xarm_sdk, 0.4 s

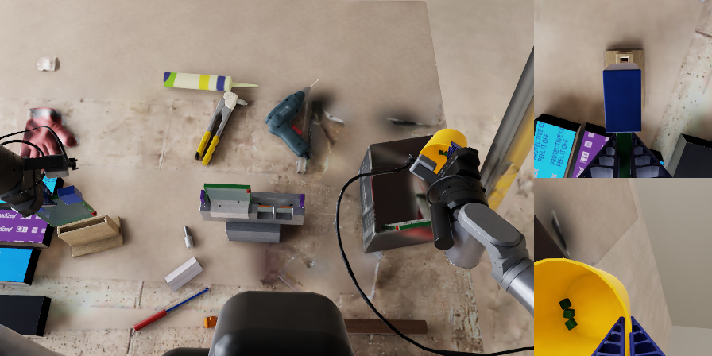R 566 -430 250, 91 -9 -40, 37 -28 89, 6. L 402 474 271, 6 -20 -98, -96 -29 0, 10. Camera 55 -18 1173, 41 2 -91, 2 -100 -1
right.set_servo_cartesian([565.7, -429.5, 249.5, 114.5, -12.8, 78.7])
right.set_gripper_position(48)
left.set_servo_cartesian([401.8, 474.2, 271.5, 180.0, -12.1, -73.2])
left.set_gripper_position(83)

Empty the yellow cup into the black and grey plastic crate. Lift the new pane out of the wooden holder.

right.set_servo_cartesian([537.2, -410.4, 253.8, 99.6, -7.7, 81.2])
right.set_gripper_position(0)
left.set_servo_cartesian([401.5, 473.9, 271.8, 180.1, -12.2, -73.2])
left.set_gripper_position(0)
